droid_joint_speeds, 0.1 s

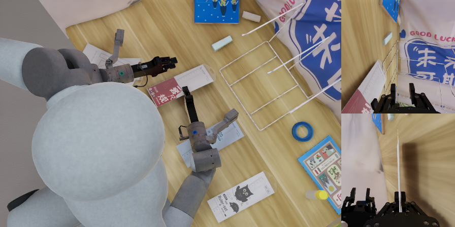R joints -9 8 -33 -90 83 40 -4, 281 147 38, 25 91 -33, -9 -32 -94, 4. L joints 57 45 14 -122 -126 -19 -25, 272 232 110, 95 -17 -27, 29 9 95, 25. Camera 108 -74 1235, 8 14 -99, 88 -47 0

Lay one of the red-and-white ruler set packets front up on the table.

[-0.02, -0.03, 0.00, -0.13, 0.01, 0.00, -0.37, 0.63, -0.11, -0.05, 0.44, 0.42, 1.71, -0.95, -0.21, 0.53]
